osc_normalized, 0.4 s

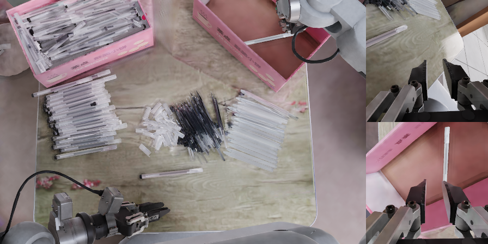R 500 -257 164, 24 1 -97, -97 -3 -24, 22. L 133 67 98, 8 -86 -50, -53 -46 71, 19. Camera 139 20 1204, 16 -3 -99, -17 -99 0

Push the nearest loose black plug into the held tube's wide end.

done
